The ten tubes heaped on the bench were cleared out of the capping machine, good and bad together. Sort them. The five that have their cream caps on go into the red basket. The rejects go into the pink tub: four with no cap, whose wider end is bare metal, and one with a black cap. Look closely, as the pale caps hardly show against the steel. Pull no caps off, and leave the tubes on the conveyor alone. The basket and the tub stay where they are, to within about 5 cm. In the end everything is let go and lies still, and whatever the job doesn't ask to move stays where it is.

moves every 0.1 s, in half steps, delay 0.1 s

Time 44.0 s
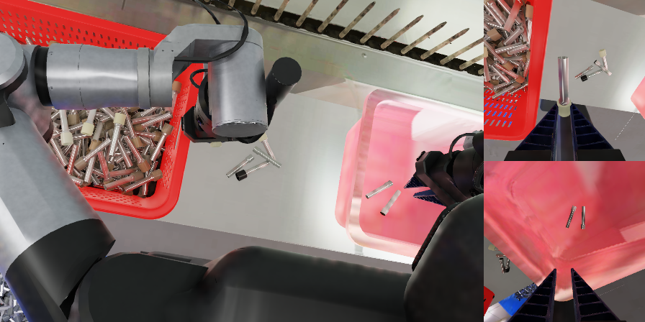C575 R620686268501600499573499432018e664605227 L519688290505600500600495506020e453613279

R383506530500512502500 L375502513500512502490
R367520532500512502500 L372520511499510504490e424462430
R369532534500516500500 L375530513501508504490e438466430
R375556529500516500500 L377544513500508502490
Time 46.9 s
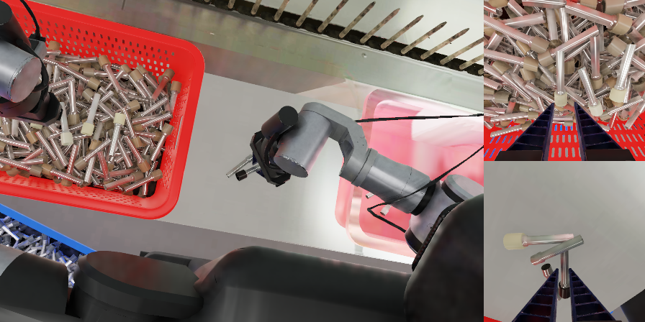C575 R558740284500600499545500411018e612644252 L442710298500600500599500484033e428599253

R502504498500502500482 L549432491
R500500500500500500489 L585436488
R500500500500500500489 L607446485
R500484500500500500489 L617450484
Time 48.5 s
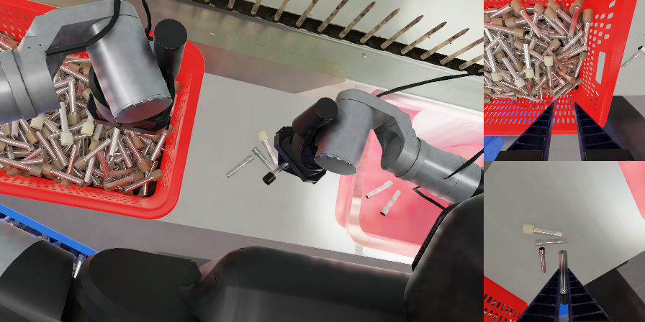C575 R567716282500600500566500425011e628633256 L488686291500600500599500484033e433602263

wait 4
R514478498500496500490
R528458496500490500490
R547430491500484500490
R561410488500478500490
R577404487500474500490 L525500503500494498491
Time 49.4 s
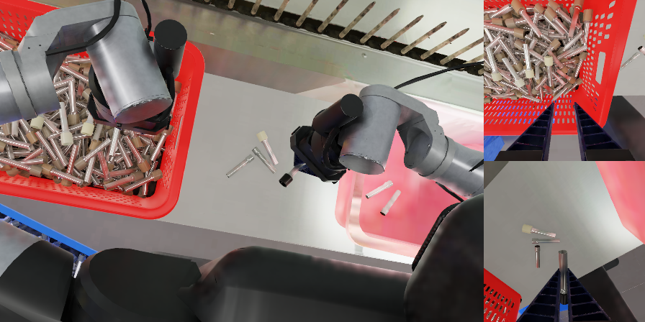C575 R577702280501600499574499433011e637627254 L488686291500600500599500484033e435604264

R587406484500472500490 L549502505502490498491
R603428484502472500490 L586502508502486498495
R612448481502472502490 L610502509502480498500
R621486473500476500490 L625508513501478496500
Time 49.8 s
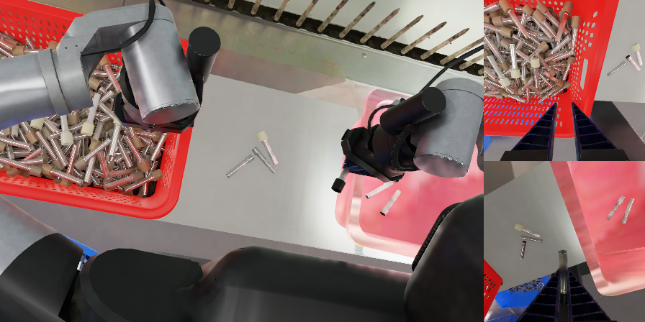C575 R595688277500600500586500449011e651615248 L501686292501600501600499495025e441611270

R624514475500478500490 L627516513501478496500
R617548470496482501490 L623534511501476496500
R612568475498486498490 L618548510501474496500e596538535
R603586474498490498490 L606568508499474496500e588536522
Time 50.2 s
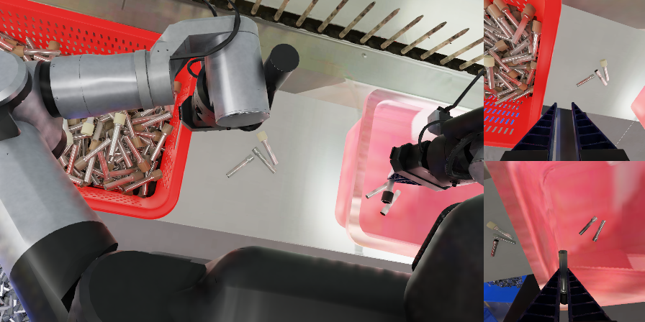C575 R622694273500600501594500467011e664606231 L530693295504600503599495517025e463625280

R597594473496492499490 L598578511499476496500
R593600473496492499490 L588592506497474496500
R591602473498494498490 L584598507499474496500
R589602474498494498490 L575598504498476498500
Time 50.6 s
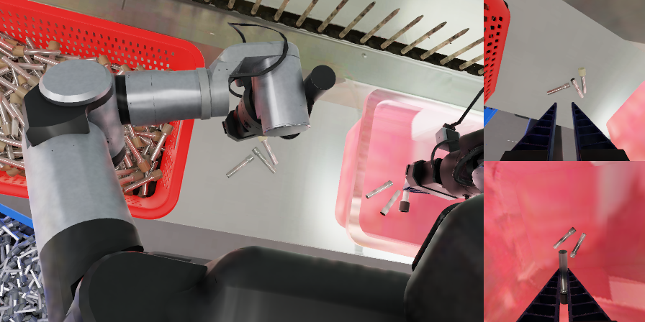C575 R641714269500600501597500475011e665609223 L550711297508600505593491535025e481634281

R589602474498494498490 L573592502497478496500
R576586477498496500490e486548488 L555572505500480498500
R563570477496498501490e484546490 L538556501498486500500
R545548488498500500490 L520528501500494500500
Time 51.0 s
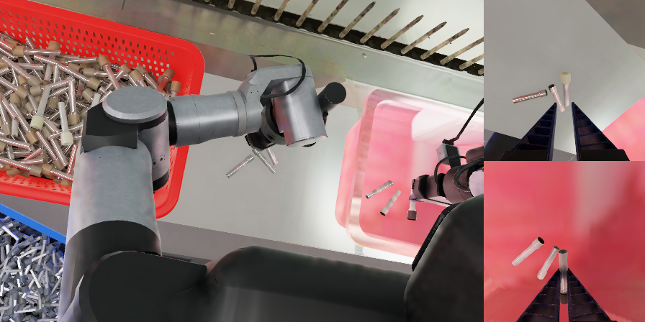C575 R655730266500600500598500481011e663616221 L562725298509599505588490546025e493640277

R533536489 L504506501
R515518494
R505506493
R499502496
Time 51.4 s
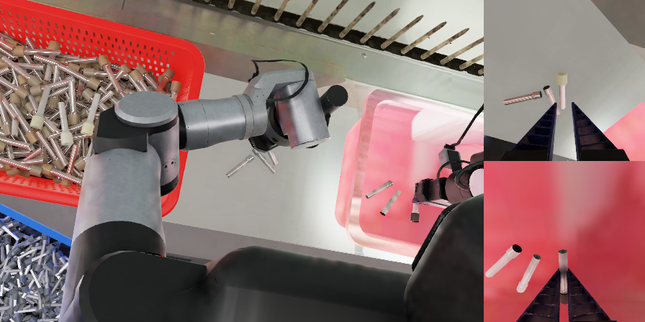C575 R661735265500600500598500481011e662620221 L563728298509599505587490547025e496641276

R499502496
R499502496
R499502496
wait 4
R500500498500498500519 L491514511498500500515
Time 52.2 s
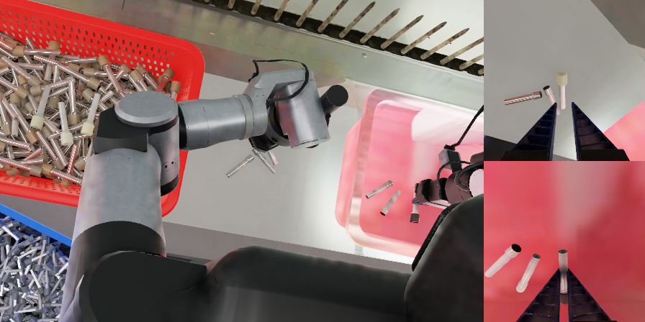C575 R661736264500600500598500480011e662620221 L563727298509599505588490547025e496641276

R500500500500498500519 L483526523498500500515
R500500500500500500514 L487540524500500500509
L494548517
R500478500 L497542506
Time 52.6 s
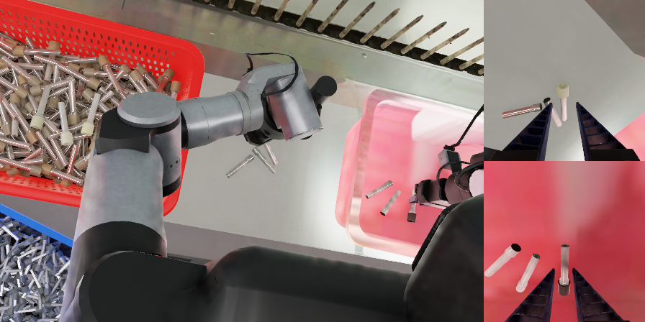C575 R661736264500600500598500481029e662618220 L561735302509599505588489546039e498641275

R500454500 L498532500
R500418502 L504526497
R498392502 L502526500
R479378509 L500516500500500500461
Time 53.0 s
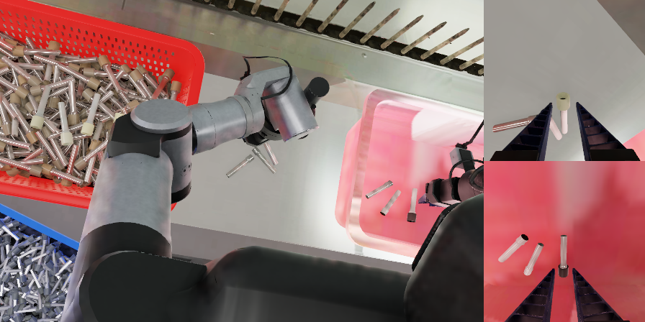C575 R661720264500600499598499480029e666609218 L561740303509599505588490547039e501642274

R456374514 L498506498500500500461
R418390523 L500502498500500500475
R395410527 L500502498500500500481e499492508
R384424526502494500500e495512525 L500488500500500500481e490488516
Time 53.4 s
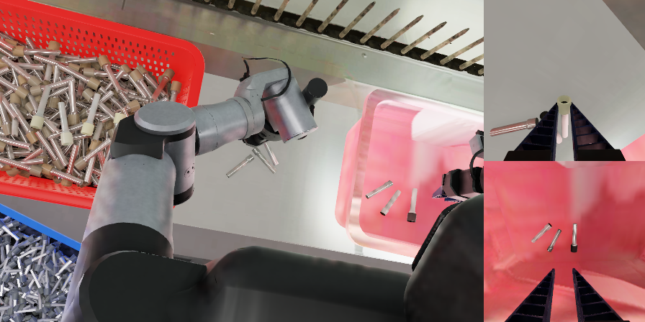C575 R650700266500600499598499479029e668598218 L562741302509599504588490547020e501642274

R387430530504494499500e491528538 L496474503502500500481
R409444525 L500452502
R434458521 L500440500
R467478511 L497424505502512500490
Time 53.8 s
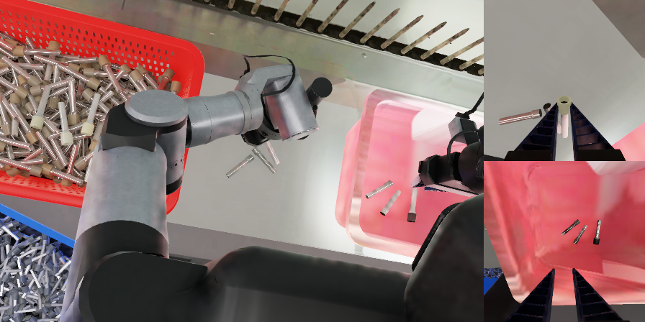C575 R628687270501600499598499480029e667601224 L561732302509599505587490548020e496639278

R489492506 L488414504502520500490
L487428506502520500490
L488446504502518500490
L494474501502508500490
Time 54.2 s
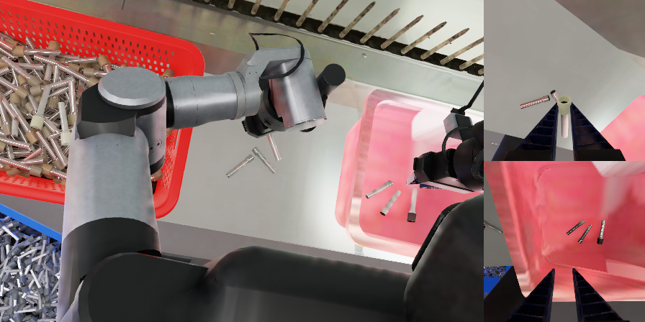C575 R626686271500600500598500481029e666602226 L558718303509600504593490535020e491634282

L500492502
hold
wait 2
L482482502500502500490
L464464503500504502490
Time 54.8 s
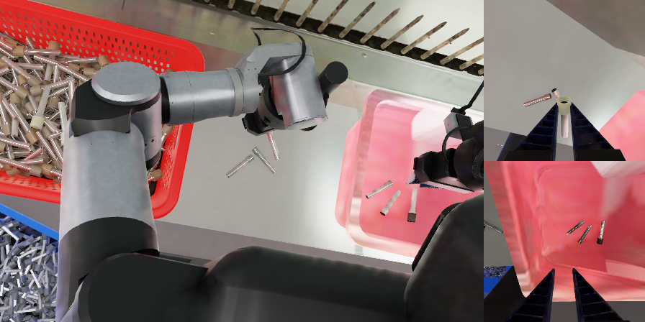C575 R627686271501600500598500481029e666602226 L556716303509599505593490534020e487631283

L443436508500508502490
L430416506498510502490
L417408511500510502490
L413408510500510502490
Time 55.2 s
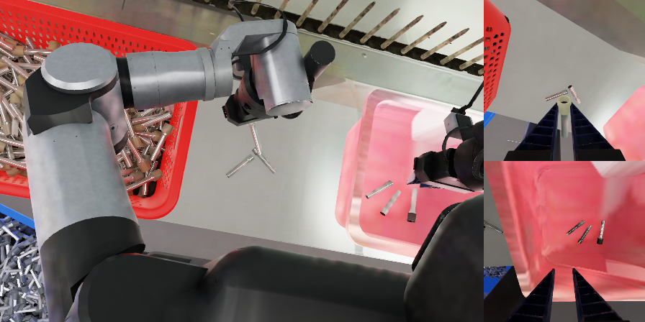C575 R627686271501600500598500481029e666602226 L543703304507600503595492529020e476626285

R475500506498506500500 L399424512500510502490
R451502509498512502500 L391436513502512502490
R413506516499516504500 L376466511501510504490
R392506519496520503500 L374488511500510502490
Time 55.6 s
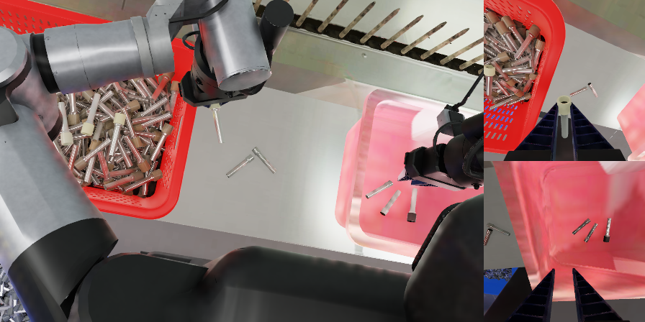C575 R617686273500600499596500472029e662608233 L518687307505600503598495520020e455614281

R376514523497522505500 L372510510498508502490e419478442
R376522525496526503500 L374522509498506502490e431484441
R378540521494526503500 L374534509498504502490
R382552520494526503500 L374540509498506502490
